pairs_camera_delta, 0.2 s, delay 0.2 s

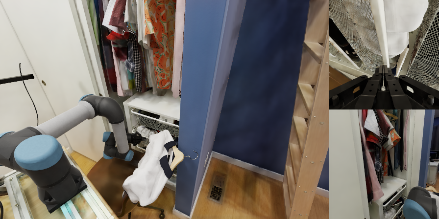R -163 233 1254, 92 13 38, 25 -93 -28, 1. Camera 636, -1 -83 -56

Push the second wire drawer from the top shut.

position x=+6 y=-8 z=+9 rotation rx=+0.2 ry=+0.0 rz=+0.0 grip=-1
